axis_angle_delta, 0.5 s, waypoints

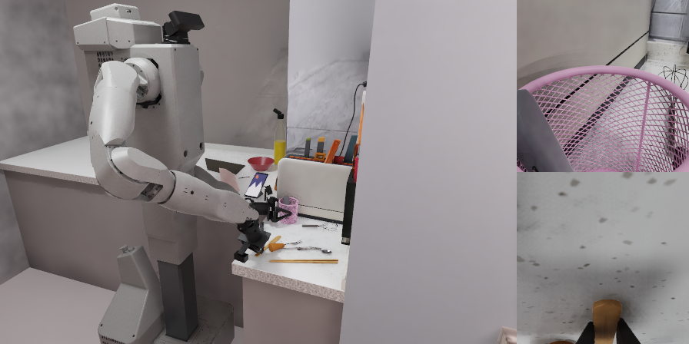R 449 -111 14, 8 42 -90, -97 23 2, 13. L 478 172 54, 92 39 -6, 40 -92 0, 82. Camera 803 -1135 717, -31 89 -34, 94 33 0

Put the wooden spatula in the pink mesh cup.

right position: -0.7 0.3 3.7; rotation: -0.24 0.62 -0.75 5.9; gripper: 0.0
left position: 0.0 0.0 0.0; gripper: 7.7
